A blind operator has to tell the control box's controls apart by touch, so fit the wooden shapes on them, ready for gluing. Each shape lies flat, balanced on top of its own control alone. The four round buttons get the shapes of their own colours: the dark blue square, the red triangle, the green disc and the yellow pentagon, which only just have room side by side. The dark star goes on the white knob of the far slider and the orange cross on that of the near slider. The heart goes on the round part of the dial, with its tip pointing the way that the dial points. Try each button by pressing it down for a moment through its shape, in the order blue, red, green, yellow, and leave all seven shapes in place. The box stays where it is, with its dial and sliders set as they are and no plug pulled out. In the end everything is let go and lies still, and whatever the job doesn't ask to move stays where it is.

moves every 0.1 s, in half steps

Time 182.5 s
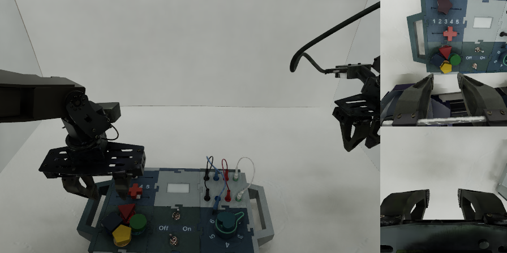C539 R584588346500600500402500481040 L467595320505600505600495500044

done
